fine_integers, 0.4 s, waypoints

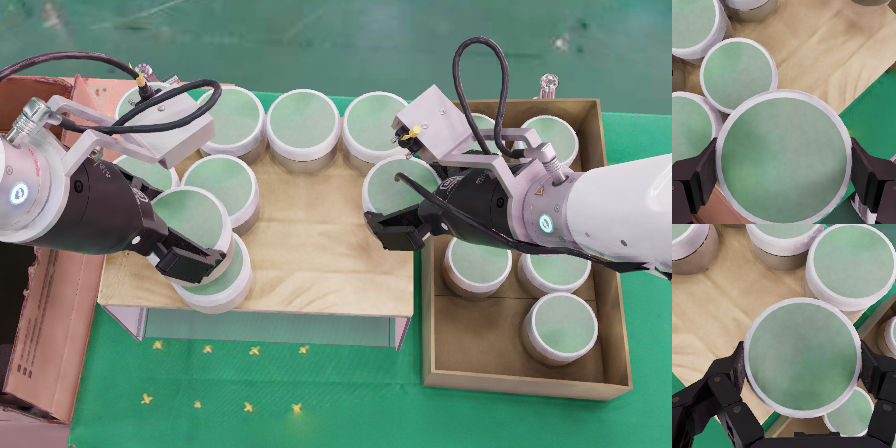R 570 -29 261, 42 41 -81, 70 -72 -1, 82. L 497 180 320, 27 -25 -93, -69 -73 0, 83. Camera 235 28 969, 39 1 -92, 4 -100 0
56996,-2905,26103,-25809,-10410,-8319,8220,49694,17997,31990,27464,-10960,5246,8315

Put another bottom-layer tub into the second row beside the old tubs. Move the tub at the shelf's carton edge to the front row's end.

57180,3407,25678,-25318,-11028,-8400,6992,48939,25502,30796,27715,-10402,5260,7010
